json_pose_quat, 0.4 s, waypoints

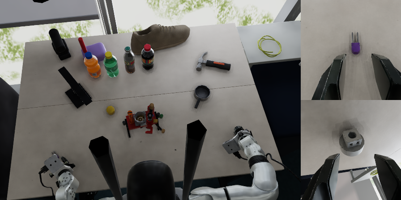R 275 -392 54, 51 -24 -82, 78 54 33, 43. L 218 385 39, 66 48 -57, 60 -80 1, 31. Camera -27 12 1047, 44 -3 -90, -8 -100 -1
{"right": {"position": [0.275, -0.392, 0.054], "rotation": [0.296, 0.479, 0.826, 0.026], "gripper": 0.043}, "left": {"position": [0.218, 0.385, 0.039], "rotation": [0.141, -0.841, -0.280, -0.441], "gripper": 0.031}}

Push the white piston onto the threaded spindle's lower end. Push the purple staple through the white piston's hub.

{"right": {"position": [0.273, -0.396, 0.054], "rotation": [0.296, 0.483, 0.824, 0.019], "gripper": 0.044}, "left": {"position": [0.213, 0.385, 0.036], "rotation": [0.143, -0.845, -0.278, -0.434], "gripper": 0.032}}
